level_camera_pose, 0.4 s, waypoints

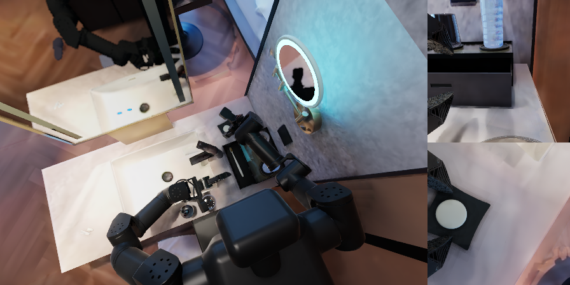R 82 1191 365, -29 94 18, 54 0 84, 61. L 76 1123 92, 86 37 34, -35 93 -14, 56. Camera 1207, 0 97 23, 100 0 0
R521798341471594518554500584061 L519781273586537534465593486056

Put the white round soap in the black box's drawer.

R520798341471594518554500584030
